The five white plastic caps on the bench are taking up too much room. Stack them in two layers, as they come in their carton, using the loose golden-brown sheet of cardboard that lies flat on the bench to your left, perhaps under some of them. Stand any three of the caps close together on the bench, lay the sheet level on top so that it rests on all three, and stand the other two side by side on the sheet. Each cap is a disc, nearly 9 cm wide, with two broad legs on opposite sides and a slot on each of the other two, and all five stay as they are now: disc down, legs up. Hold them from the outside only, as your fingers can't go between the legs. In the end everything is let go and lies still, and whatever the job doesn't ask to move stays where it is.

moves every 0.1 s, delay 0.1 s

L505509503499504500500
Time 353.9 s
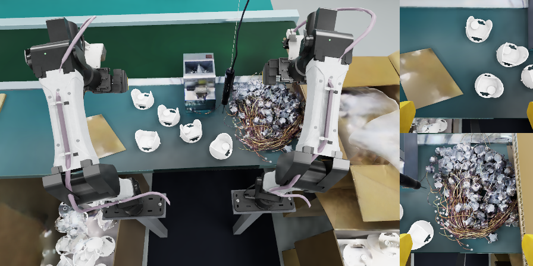C560 R562640375498588548600501503094 L430640368499588547600498505094

L511517506497507500500
L523534512495515501500
L532545517494522501500
L538556519492526502500
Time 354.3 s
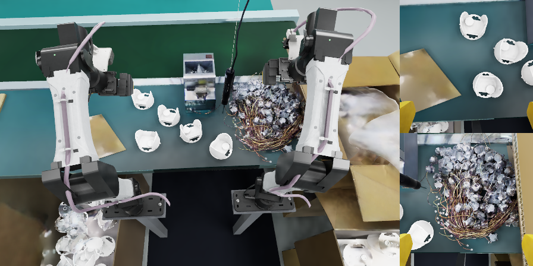C560 R562640375498588548600501503094 L435649372504590543600499493094

L541560519491529502500
L543561519491530503500
L543561519491531503500
L543560518492530503500
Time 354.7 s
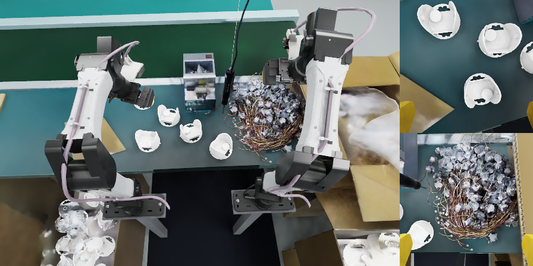C560 R562640375498588548600501503094 L447670379511595530593500464094

L542560518492530504500
L536557514494525503500
L529554512496520502500
L518540506497512501500
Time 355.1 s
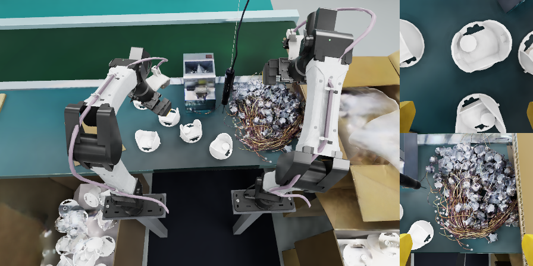C560 R562640375498588548600501503094 L458690385514597520580500441094

L512529504498507500500
L508515502500504500500
L507507501500503499500
L506503500
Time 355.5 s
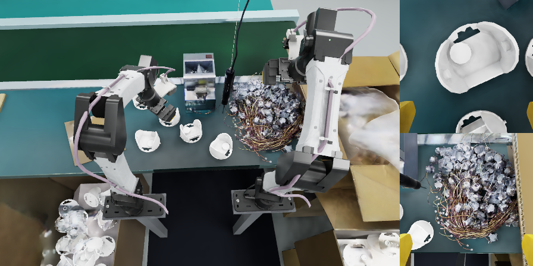C560 R562640375498588548600501503094 L460697386514598517578500437094

L505502500
L505502500
L505502500
L505502500
L504502500
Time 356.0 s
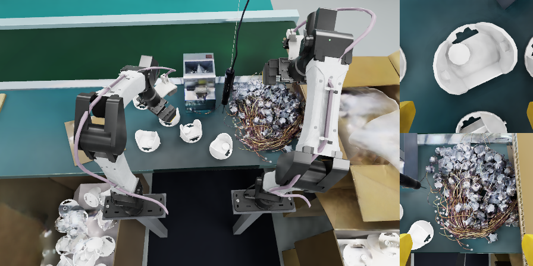C560 R562640375498588548600501503094 L461698386514597517577500436094

L503501500
L502500500
hold
hold
